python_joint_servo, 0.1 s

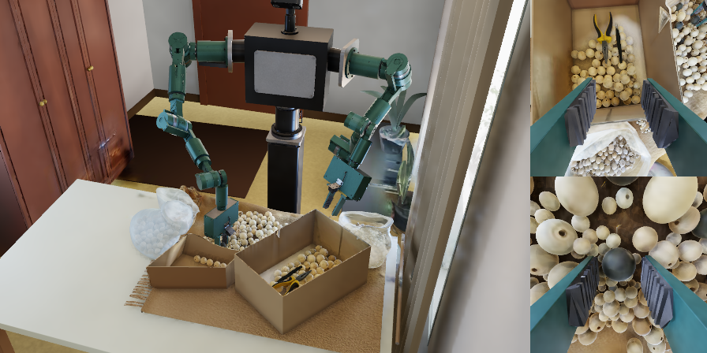R joints -39 91 40 -34 34 74 -27, 476 -136 26, 6 -4 -100, 94 -34 7, 37. L joints 42 108 -98 -102 7 123 29, 465 265 263, 34 -32 -88, -68 -73 1, 40. Camera 1853 384 1335, -80 -20 -56, -24 97 0
right.servo_j([-0.688, 1.582, 0.693, -0.585, 0.595, 1.283, -0.474])
right.gripper.move(0.037)
left.servo_j([0.735, 1.876, -1.711, -1.780, 0.117, 2.149, 0.503])
left.gripper.move(0.040)

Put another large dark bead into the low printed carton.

right.servo_j([-0.687, 1.585, 0.693, -0.583, 0.592, 1.280, -0.472])
left.servo_j([0.737, 1.877, -1.709, -1.775, 0.118, 2.151, 0.504])
